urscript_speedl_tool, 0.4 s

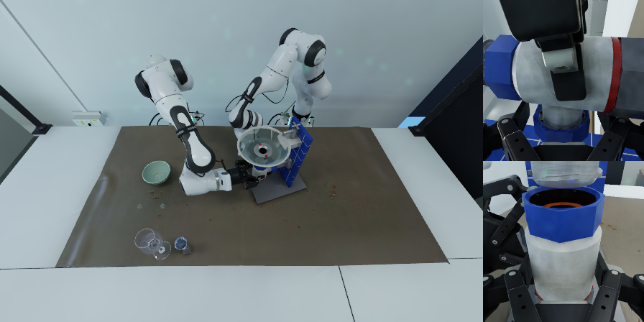R 98 734 480, 92 18 36, 36 1 -93, 66. L 143 721 488, 41 -17 -90, 5 99 -16, 83. Camera 878, 2 81 59, 100 -2 0

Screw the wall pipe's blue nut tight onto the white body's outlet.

speedl(in_tool([0.000, 0.000, 0.000, 0.00, 0.00, 0.00]), a=5) # right
rq_move(178) # right
speedl(in_tool([0.001, 0.004, 0.001, -0.66, 0.03, 0.03]), a=5) # left
rq_move(15) # left
